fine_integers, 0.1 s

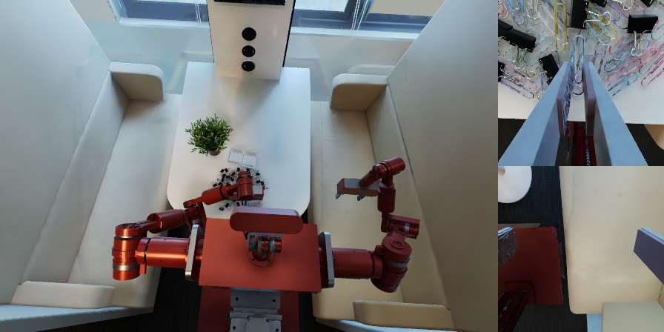R 331 -419 90, 4 0 -100, -2 -100 0, 94. L 293 59 37, 0 0 -100, 5 -100 0, 9. Camera -105 40 1201, 46 0 -89, 5 -100 2
33107,-41874,8979,31371,-341,704,9400,29336,5886,3674,31385,862,-14,871

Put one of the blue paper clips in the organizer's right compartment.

33081,-41881,8953,31370,-344,692,9400,29330,5892,3674,31387,865,-18,0
